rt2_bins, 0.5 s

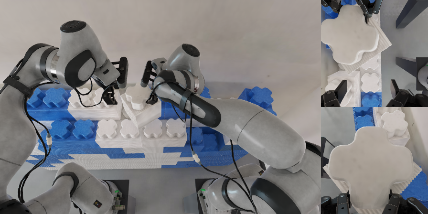R 399 54 1295, 6 43 -90, 98 -19 -2, 57. L 358 196 1370, 2 -13 -99, -100 1 -3, 78. Camera -80 21 2019, 50 -3 -86, -2 -100 2

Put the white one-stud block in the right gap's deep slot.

0 113 114 125 128 127 148 208 128 103 127 128 128 128 32
